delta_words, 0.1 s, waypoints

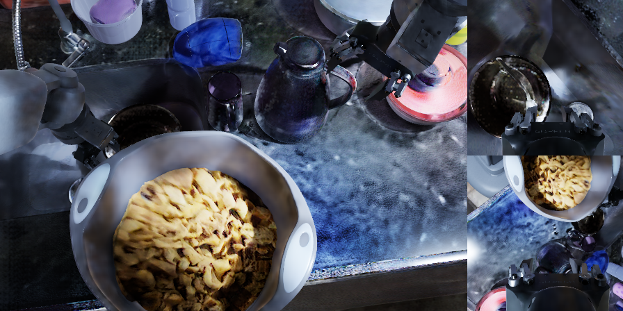R 161 633 383, -22 97 12, -82 -25 51, 64. L -263 1033 439, 11 99 5, -54 10 -84, 42. Camera 1168, 0 92 40, 100 0 0

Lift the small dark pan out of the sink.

R near 1 tipaway 0 close 1 L left 1 down 5 near 2 tipaway 0 close 1
